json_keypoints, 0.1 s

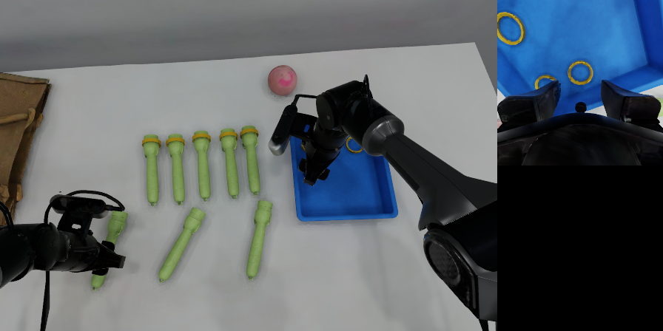R 450 -142 61, 4 1 -100, -88 47 -3, 53. L 301 278 56, 11 -3 -99, 28 96 0, 42. Camera 166 18 747, 38 -4 -92, -8 -100 0
{"right": {"points": [445.0, -142.9, 181.3, 482.0, -158.8, 62.5, 418.2, -124.4, 60.2]}, "left": {"points": [287.2, 281.5, 174.7, 309.5, 307.4, 55.6, 292.5, 248.3, 55.5]}}

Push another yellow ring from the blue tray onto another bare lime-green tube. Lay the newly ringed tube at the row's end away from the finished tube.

{"right": {"points": [447.9, -144.7, 159.1, 482.6, -160.6, 39.8, 419.9, -126.2, 38.4]}, "left": {"points": [288.3, 281.3, 157.2, 310.5, 307.5, 38.1, 293.3, 248.0, 37.9]}}
